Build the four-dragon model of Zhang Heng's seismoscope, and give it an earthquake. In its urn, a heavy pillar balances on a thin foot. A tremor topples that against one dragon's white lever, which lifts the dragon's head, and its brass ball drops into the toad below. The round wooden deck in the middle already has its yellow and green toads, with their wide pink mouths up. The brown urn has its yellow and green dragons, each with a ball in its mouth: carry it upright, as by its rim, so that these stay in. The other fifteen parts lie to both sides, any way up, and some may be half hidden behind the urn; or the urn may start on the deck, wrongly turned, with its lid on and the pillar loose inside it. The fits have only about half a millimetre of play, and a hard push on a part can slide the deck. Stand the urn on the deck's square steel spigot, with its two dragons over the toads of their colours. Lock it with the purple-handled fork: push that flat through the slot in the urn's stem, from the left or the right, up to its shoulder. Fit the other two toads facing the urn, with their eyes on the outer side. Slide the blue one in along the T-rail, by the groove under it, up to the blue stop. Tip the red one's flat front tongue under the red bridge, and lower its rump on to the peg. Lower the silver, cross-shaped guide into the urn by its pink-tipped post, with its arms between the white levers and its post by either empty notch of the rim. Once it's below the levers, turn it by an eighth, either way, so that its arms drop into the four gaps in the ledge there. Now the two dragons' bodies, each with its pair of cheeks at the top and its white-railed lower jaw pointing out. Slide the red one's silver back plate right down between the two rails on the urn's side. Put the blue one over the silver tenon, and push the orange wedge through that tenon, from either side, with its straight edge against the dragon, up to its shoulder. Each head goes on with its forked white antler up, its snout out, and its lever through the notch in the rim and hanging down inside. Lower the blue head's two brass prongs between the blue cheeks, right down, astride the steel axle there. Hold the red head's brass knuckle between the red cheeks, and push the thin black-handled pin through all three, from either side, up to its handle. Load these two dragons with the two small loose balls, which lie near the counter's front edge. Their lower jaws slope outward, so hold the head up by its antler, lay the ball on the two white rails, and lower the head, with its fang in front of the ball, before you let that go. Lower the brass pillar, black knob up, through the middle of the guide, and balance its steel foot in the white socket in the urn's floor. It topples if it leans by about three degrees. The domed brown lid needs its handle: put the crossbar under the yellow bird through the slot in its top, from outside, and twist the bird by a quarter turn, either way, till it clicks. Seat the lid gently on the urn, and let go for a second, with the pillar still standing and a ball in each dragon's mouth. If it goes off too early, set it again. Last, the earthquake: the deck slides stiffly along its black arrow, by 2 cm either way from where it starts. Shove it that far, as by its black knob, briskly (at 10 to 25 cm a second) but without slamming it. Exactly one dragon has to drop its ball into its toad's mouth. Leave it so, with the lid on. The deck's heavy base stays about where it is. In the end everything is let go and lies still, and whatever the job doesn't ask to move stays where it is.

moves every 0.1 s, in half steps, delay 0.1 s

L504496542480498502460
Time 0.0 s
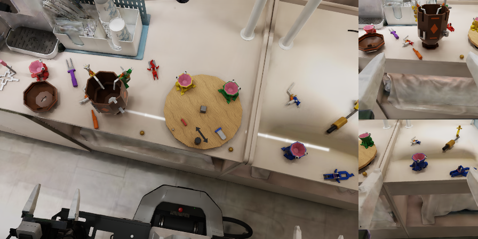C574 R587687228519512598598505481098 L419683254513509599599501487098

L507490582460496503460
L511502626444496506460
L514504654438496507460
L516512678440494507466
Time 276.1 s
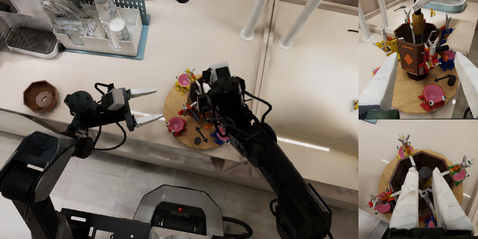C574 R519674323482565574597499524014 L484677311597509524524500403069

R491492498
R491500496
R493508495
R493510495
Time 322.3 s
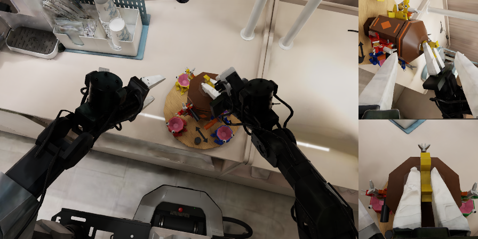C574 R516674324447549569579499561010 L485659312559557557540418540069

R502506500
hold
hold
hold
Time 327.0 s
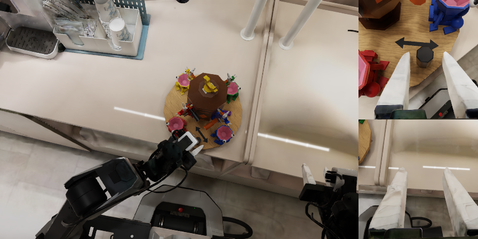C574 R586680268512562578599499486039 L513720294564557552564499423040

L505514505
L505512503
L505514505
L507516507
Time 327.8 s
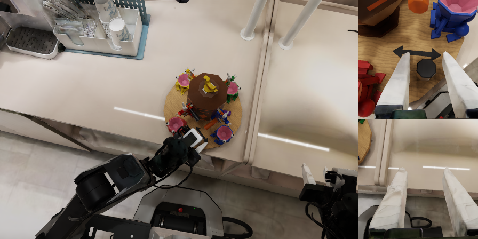C574 R586680268512562578599499486039 L516723296564557552564499423040

L498506498
L498506498
L498506498
L498506498
L498504498
hold
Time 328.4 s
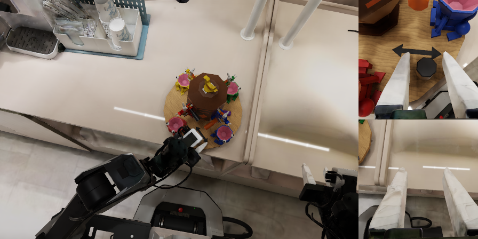C574 R586680268512562578599499486039 L516723296563557552564499423040

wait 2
L519500472
L537500446
L535500449
L524502463498506498500
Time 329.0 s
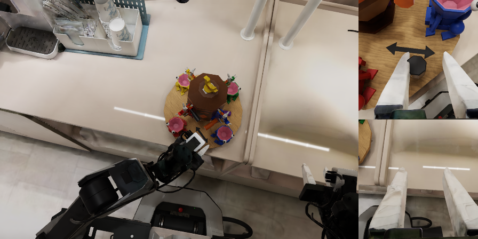C574 R586680268512562578599499486039 L518723293560557555567501426040

L521500470498508498500
L518500474498508498500
L516500475498508498500
L516502475498508498500
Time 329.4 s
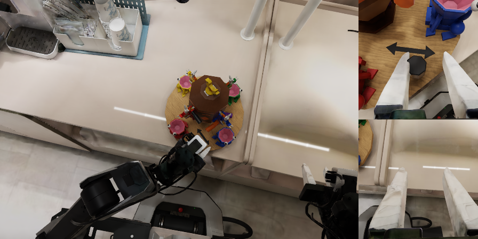C574 R586680268512562578599499486039 L518723292560557555567501426040

L518500476498508498500
L515498481498506498500
L511500484498506498500
L511500484498506498500
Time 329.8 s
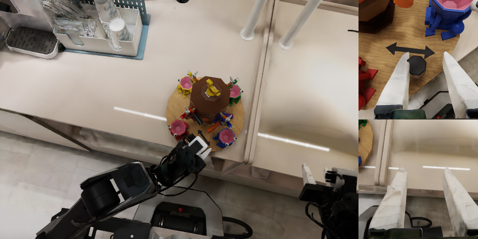C574 R586680268512562578599499486039 L519723291561557555566501425040

L510500486
L508502488
L508502488
L508500488
L508500488
L508500488
L508500488
L510500488
L510500490
L506500491
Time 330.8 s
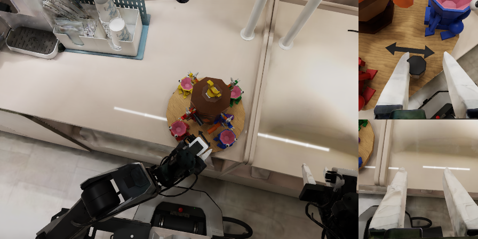C574 R586680268512562578599499486039 L520723290562557553565500424040

L503500495
hold
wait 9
L497500505
L494500511
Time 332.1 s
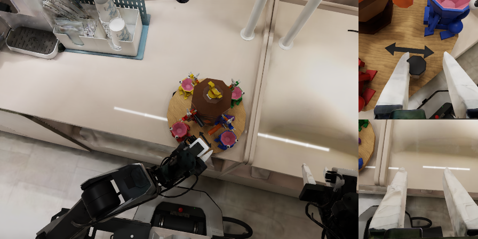C574 R586680268512562578599499486039 L520723289563558553565500424040

L489500516
L486502521
L484500523
L483500528502494502500
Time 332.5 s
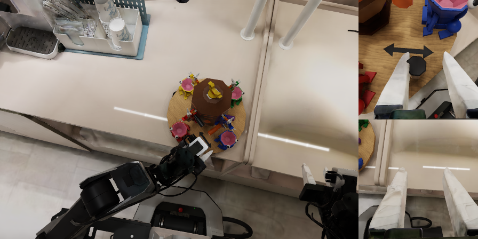C574 R586680268512562578599499486039 L520724289565558549562498421040

L481500528502492502500
L479500530502492502500
L479500530504492501500
L477498533504490501500
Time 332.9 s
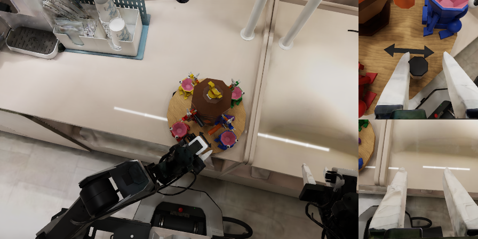C574 R586680268512562578599499486039 L520724290565558549561498421040

L479500530502490502500
L479500530502490502500
L479498530502492502500
L477498531502492502500
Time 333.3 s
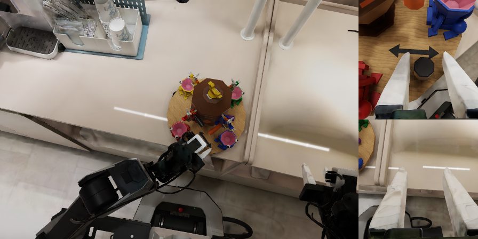C574 R586680268512562578599499486039 L519724291566558549561498421040

L477498533505490503500
L477498533505490503500
L479498530502492502500
L477500531502490502500
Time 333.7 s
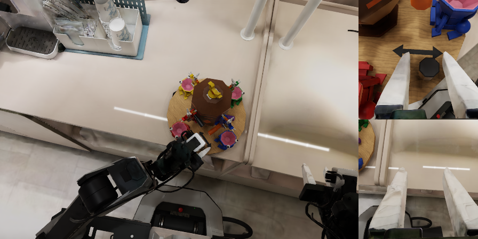C574 R586680268512562578599499486039 L518724292566558549561498421040

L477500531502490502500
L477498531504492501500
L477498533504492501500
L477498533502490502500
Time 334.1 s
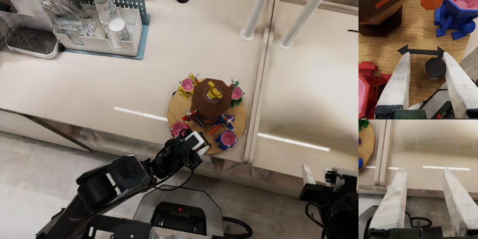C574 R586680268512562578599499486039 L517724293566558548560498420040

L476498533503490504500
L474498535505490503500
L474500535505488503500
L474500535502486502500
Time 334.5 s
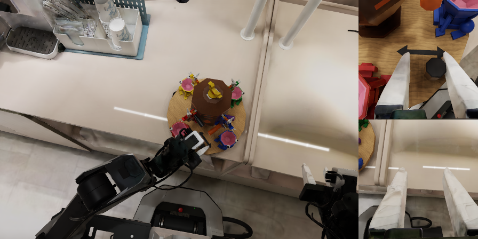C574 R586680268512562578599499486039 L518724293567558547559498419040

L474498535504486501500
L474498533505486503500
L474498535505486503500
L474498535505486503500
L476498533503488504500
L480500526502490502500
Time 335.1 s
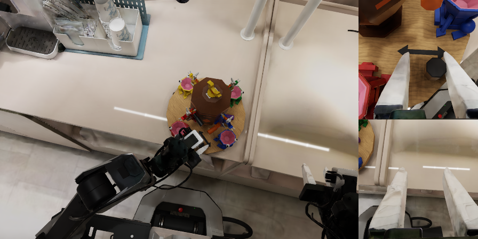C574 R586680268512562578599499486039 L516724295565558549561498421040

L485500519502492502500
L490500514
L493500507
L497500505
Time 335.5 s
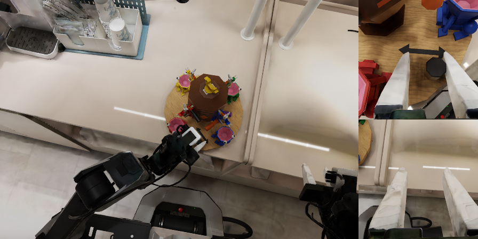C574 R586680268512562578599499486039 L515724297563558551563500423040

hold
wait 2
L534500451
L567500400
L564500407498510498500
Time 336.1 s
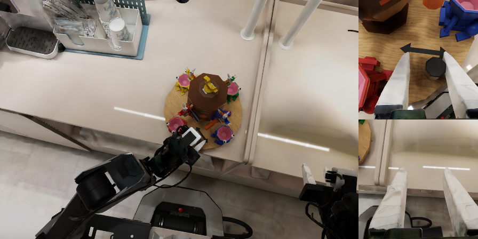C574 R586680268512562578599499486039 L516723294558557558570502428040

L543502437496518499500
L524502465493518497500
L516502479495516497500
L516502477495514497500
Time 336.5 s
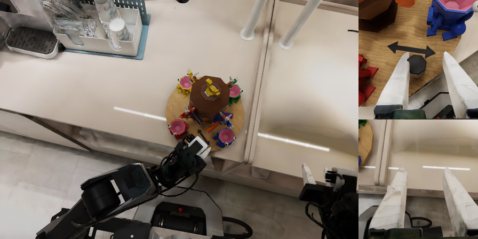C574 R586680268512562578599499486039 L518723291560557556568501427040

L516502477498512498500
L518502474498510498500
L518502474498510498500
L518502474498510498500
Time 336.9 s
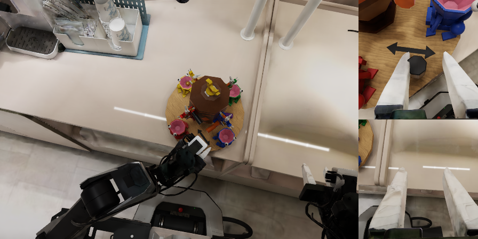C574 R586680268512562578599499486039 L518723291560557556567501426040

L518502474496510499500
L516502477498510498500
L516500479498508498500
L514502479498508498500
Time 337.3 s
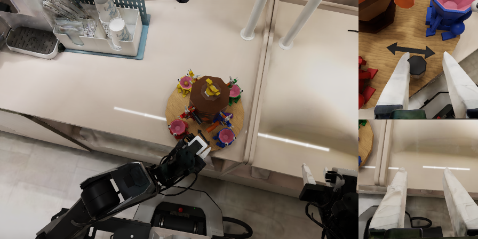C574 R586680268512562578599499486039 L519723291560557555567501426040

L513502481498508498500
L511502484498506498500
L512502486
L510502486
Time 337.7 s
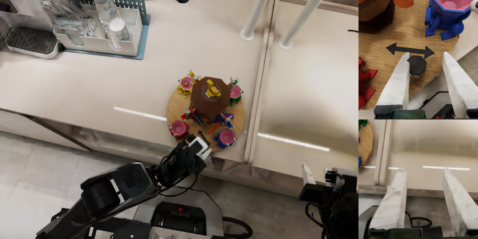C574 R586680268512562578599499486039 L519723290561557555566501425040

L508502488
L506502491
L504502491
L505502493
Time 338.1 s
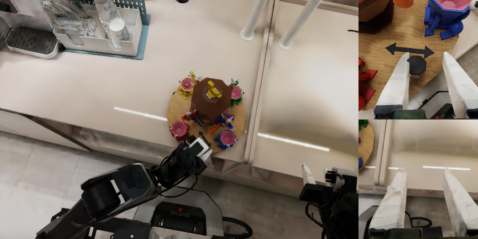C574 R586680268512562578599499486039 L520723290562557554565500424040

L505502493
L503502495
L501502496
L501502496
L501502496
L502502498
L504502497
L503502495
L501502496
L501502496
L501502496
L502502498
L482484491
L463468484
L449454477500498498500
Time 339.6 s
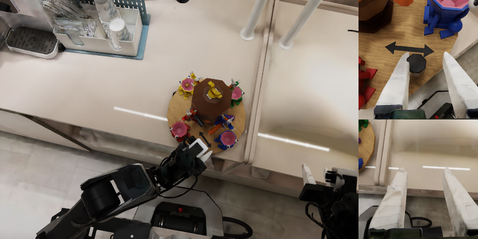C574 R586680268512562578599499486039 L517722287563558552564499423040

L447444479503496495500
L425424500509492492500
L400404520512486490500
L386392531516482487500
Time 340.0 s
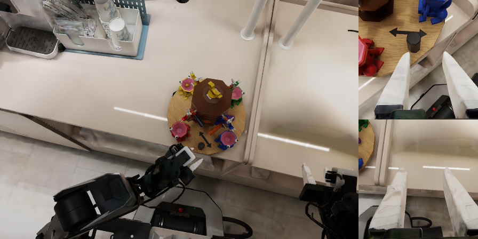C574 R586680268512562578599499486039 L507710282566555552563498422040

L385390527518482485500
L403414524514484487500
L421434523512486490500
L451466519508488497500
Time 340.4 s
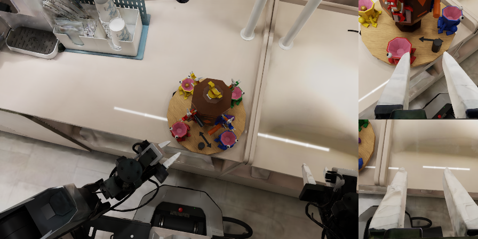C574 R586680268512562578599499486039 L491694283569544558565498424040

L469486518504488499500
L481494518502490502500
L483496517502490502500
L483496517502490502500
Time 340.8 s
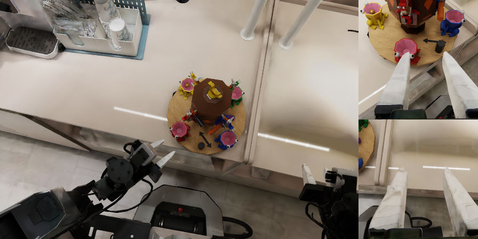C574 R586680268512562578599499486039 L490693283568543559566498425040

L483496517502490502500
L488496512502494500500
L493498507
L495498505
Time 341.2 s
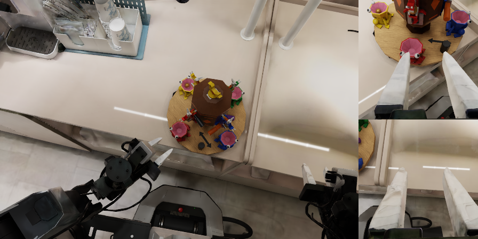C574 R586680268512562578599499486039 L488692285566543561568499427040

hold
hold
hold
hold
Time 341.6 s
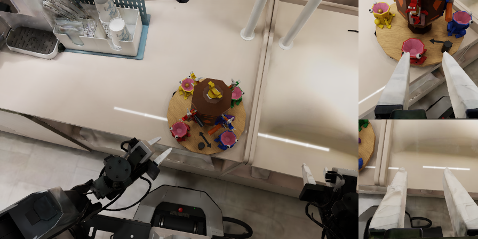C574 R586680268512562578599499486039 L487692285566543562569499427040

hold
hold
hold
hold
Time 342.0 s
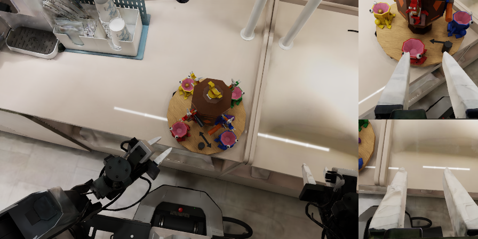C574 R586680268512562578599499486039 L487692285566543562569499427040

hold
hold
hold
hold
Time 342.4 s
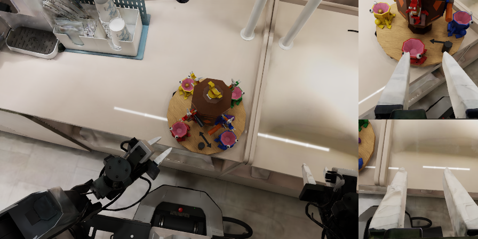C574 R586680268512562578599499486039 L487692285566543562569499427040

hold
hold
hold
hold
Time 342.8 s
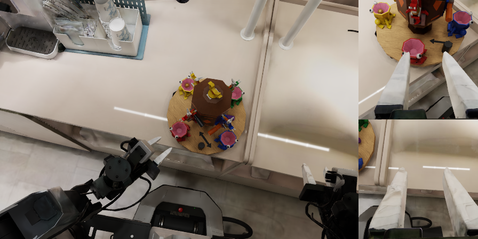C574 R586680268512562578599499486039 L487692285566543562569499427040

done
